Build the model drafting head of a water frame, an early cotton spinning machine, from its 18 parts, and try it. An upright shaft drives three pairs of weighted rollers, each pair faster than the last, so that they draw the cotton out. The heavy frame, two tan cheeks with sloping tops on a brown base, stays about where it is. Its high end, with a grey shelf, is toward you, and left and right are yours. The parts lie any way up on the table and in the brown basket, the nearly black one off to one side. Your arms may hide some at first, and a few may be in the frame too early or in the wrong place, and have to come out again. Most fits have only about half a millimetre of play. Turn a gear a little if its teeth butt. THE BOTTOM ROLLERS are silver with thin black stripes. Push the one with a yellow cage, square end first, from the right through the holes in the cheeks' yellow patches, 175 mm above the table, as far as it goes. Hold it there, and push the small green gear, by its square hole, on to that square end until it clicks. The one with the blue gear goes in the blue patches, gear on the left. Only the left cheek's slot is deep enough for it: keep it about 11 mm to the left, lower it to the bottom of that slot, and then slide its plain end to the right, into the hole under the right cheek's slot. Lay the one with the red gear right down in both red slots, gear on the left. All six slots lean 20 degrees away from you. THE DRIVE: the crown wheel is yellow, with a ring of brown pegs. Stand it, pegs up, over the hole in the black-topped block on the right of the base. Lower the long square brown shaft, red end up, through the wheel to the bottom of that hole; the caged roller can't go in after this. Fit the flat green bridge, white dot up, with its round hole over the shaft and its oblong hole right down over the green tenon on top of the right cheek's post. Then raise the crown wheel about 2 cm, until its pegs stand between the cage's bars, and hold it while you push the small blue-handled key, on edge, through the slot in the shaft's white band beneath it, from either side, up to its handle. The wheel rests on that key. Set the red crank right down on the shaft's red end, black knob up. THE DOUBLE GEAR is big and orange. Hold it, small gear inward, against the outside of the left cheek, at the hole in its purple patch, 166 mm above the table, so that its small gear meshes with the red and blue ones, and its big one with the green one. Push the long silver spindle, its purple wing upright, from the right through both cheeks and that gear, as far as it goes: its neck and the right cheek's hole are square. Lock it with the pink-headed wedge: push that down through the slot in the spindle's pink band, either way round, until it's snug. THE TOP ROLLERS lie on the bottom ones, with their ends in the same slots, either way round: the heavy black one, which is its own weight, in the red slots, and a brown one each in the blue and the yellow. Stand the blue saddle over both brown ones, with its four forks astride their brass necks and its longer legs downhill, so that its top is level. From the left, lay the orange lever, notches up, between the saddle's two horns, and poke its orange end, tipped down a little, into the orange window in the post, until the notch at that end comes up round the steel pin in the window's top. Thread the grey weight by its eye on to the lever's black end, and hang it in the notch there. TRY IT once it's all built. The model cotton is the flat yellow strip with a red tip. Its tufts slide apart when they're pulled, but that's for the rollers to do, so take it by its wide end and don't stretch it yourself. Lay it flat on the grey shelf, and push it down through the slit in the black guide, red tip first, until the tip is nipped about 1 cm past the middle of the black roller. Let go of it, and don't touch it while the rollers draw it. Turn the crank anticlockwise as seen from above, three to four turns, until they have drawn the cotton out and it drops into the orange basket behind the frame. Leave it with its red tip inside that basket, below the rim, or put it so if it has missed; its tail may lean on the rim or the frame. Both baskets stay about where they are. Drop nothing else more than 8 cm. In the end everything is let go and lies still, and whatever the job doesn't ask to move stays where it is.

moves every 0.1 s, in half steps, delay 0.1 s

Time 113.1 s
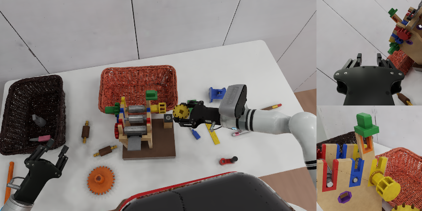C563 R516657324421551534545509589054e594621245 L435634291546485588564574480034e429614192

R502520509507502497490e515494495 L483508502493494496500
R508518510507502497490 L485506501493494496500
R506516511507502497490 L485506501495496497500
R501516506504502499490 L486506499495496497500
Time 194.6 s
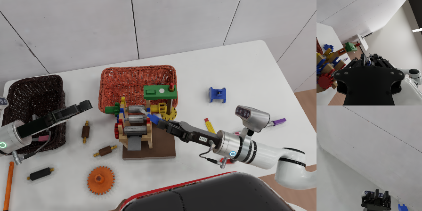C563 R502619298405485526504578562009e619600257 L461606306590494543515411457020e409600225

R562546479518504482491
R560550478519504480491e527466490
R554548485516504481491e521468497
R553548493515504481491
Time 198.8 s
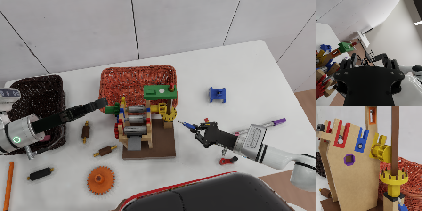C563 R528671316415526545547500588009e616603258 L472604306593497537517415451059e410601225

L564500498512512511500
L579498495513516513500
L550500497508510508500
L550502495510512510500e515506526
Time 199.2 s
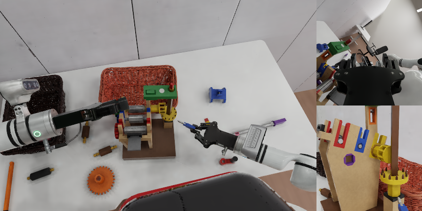C563 R528671316415526545547500588009e616603258 L484603305596502530519420443059e411601229

L563508493515516518500
L561502493515518514500
L559508493517520516500
L568516490518522520500
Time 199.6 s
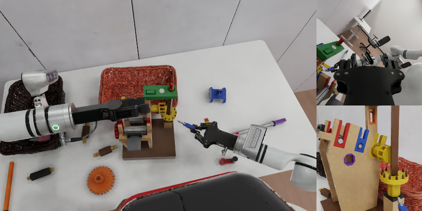C563 R528671316415526545547500588009e616603258 L495605304598510519521429433059e414600236

L570518489522524523500
L562520489522526523500
L554524489522526523500
L550526488522526523500
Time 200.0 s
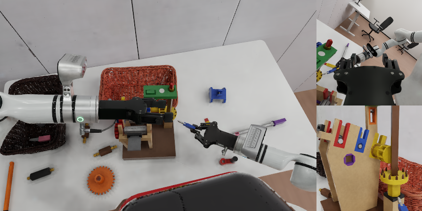C563 R528671316415526545547500588009e616603258 L507609302597525505519444419059e417596246

L543528489522526523500
L539528490522526523500
L533530491522524523500
L531532490522524523500
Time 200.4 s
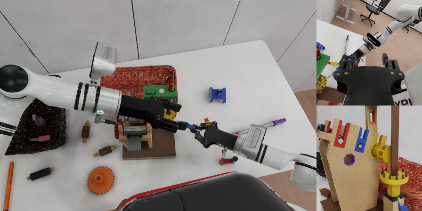C563 R528671316415526545547500588009e616603258 L515615301591540494512460409059e422591256

L525534491521526525500
L522534493521526525500
L517534496523524524500e539478535
L515536495522524523500e540482531
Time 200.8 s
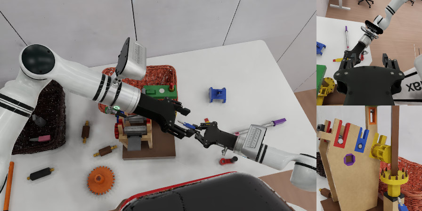C563 R528671316415526545547500588009e616603258 L518622300581557488501477403059e428585264

L513536497522526523500
L511536498521526525500
L506536499521524525500
L504536501521524525500
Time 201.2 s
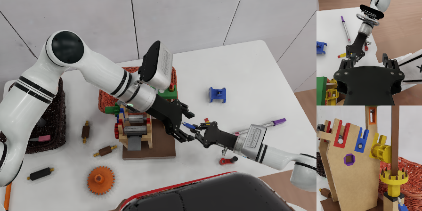C563 R528671316415526545547500588009e616603258 L520629300568572485487492401059e436580270

L502536502522524523500
L501534504522526523500
L499534506521526525500
L499532506521524525500
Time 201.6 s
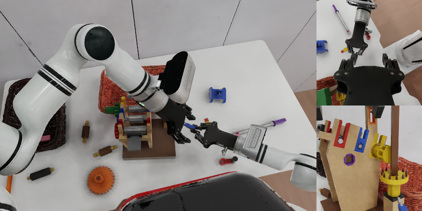C563 R528671316415526545547500588009e616603258 L520636302552584487470504405059e442575273

L496532507522524523500
L494532509523524524500
L494532511523524524500
L495530513522526523500
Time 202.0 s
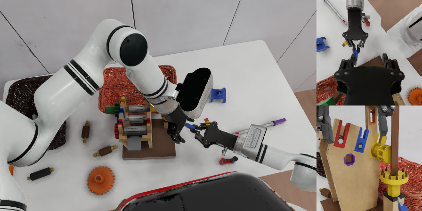C563 R528671316415526545547500588009e616603258 L518643304536593494453512413059e449572275

L493528515521524525500
L493526515523524526500
L493526515523526524500
L492526517522526523500
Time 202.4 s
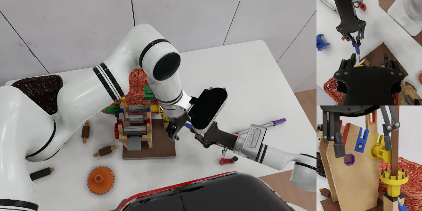C563 R528671316415526545547500588009e616603258 L516648307519598504436516425059e456569276

L492524519522524523500
L494522517523524524500
L492522517523524524500
L492520519522526523500
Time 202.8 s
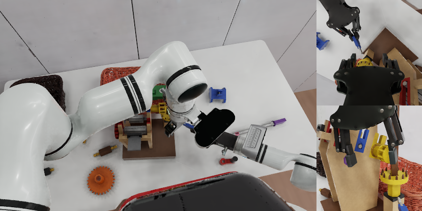C563 R528671316415526545547500588009e616603258 L514652311504598518422515439059e462569276

L491518521522526523500
L493518521522524523500
L494518517520522521500
L495516513518520518500
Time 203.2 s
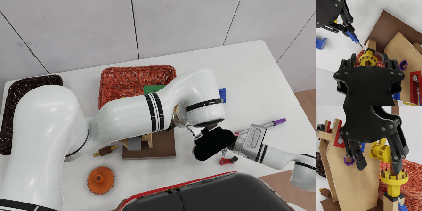C563 R528671316415526545547500588009e616603258 L512656316493594533411509455059e467569276

L495512511515516516500
L499506506507508508500
L499506506507508508500
L496508509510510510500
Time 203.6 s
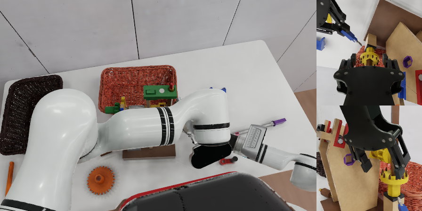C563 R528671316415526545547500588009e616603258 L511657318489591541407505463059e470570275

L496512507512512513500
L496510507510512510500
L499506504507508508500
hold
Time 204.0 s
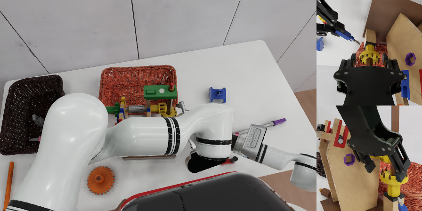C563 R528671316415526545547500588009e616603258 L510659320486587548405501470059e472570275

hold
hold
L496502499
hold
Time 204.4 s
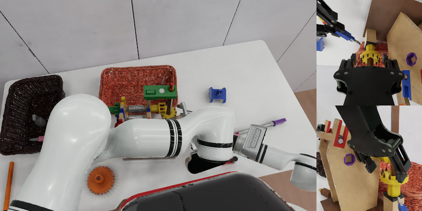C563 R528671316415526545547500588009e616603258 L510659320485586548405501470059e473571275

hold
hold
L496512507
L494520511
L495522511
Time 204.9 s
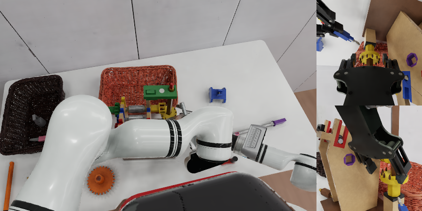C563 R528671316415526545547500588009e616603258 L509661321485586548405500470059e473572274

L498518508
L498516508
L496514507
L499510504e502492500
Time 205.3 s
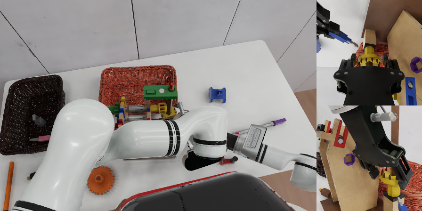C563 R528671316415526545547500588009e616603258 L509664323485586548405500470059e473573274

L499510504e504490501
L502508509
L500506508
L502504502500500498495
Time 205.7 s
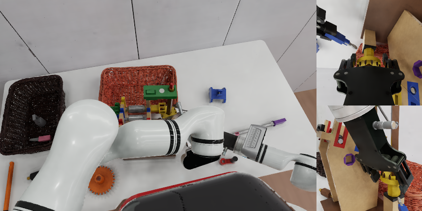C563 R528671316415526545547500588009e616603258 L509666324485586548405500470059e474573274

L500502500500500498495
L500500500500500500492
L500498502500500500492
L500498502500500500492
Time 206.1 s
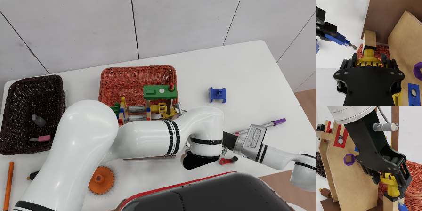C563 R528671316415526545547500588009e616603258 L509666324485586548405501470052e474573274

L500500500500500500492
L500500500500500500495
L500500500500500500495
L500500500500500500506
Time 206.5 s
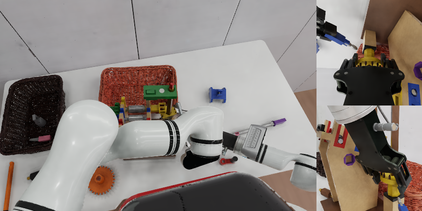C563 R528671316415526545547500588009e616603258 L509666324485586548405501470051e474573274

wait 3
L500492500
L500486500
L500482502
L500484500
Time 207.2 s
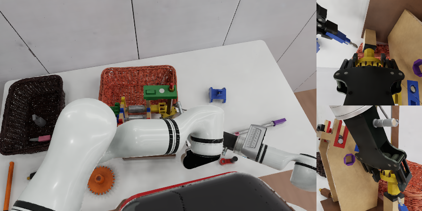C563 R528671316415526545547500588009e616603258 L509664324485586548405501470051e473572274

L500484500
L500482500
L500494502
L500508502
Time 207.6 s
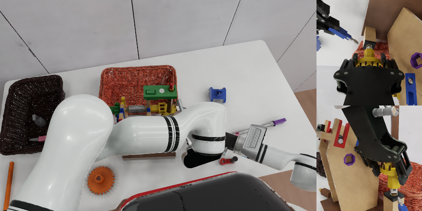C563 R528671316415526545547500588009e616603258 L509662324485586548405501470051e473570275

L500510500e506494499
L500506500e504490501
hold
L500492500
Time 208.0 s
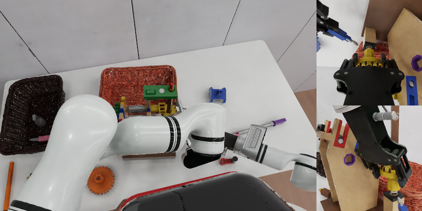C563 R528671316415526545547500588009e616603258 L509663323485586548405500470051e474569275

L500484500
L500488502
L500496502
hold
